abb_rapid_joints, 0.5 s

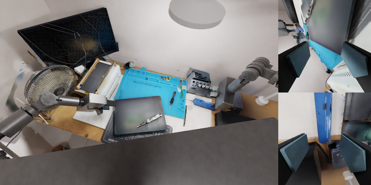R joints 133 -41 28 85 -123 76 -27, 340 -490 81, 7 -5 -100, 86 -50 9, 55. L joints -109 -75 138 -78 113 -49 -16, 393 102 112, 8 -75 -66, 13 66 -74, 58. Torso joints 48. Base. Head -9 60. Camera 76 -10 769, 49 -7 -87, -15 -99 0
T_ROB_R: MoveAbsJ [133.3,-41.0,27.6,85.0,-122.9,76.2,-27.1], vmax, fine, tool0;
T_ROB_R: g_MoveTo 54.8;
T_ROB_L: MoveAbsJ [-108.9,-75.0,138.0,-77.7,113.5,-49.2,-16.2], vmax, fine, tool0;
T_ROB_L: g_MoveTo 58.3;
Set_torso [47.7];
Set_base [0.0,0.0,0.0];
Set_head [-8.6,60.2];

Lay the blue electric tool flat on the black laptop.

T_ROB_R: MoveAbsJ [132.2,-41.9,27.1,82.8,-123.2,73.5,-28.5], vmax, fine, tool0;
T_ROB_R: g_MoveTo 54.3;
T_ROB_L: g_MoveTo 57.1;
Set_head [-8.6,60.0];
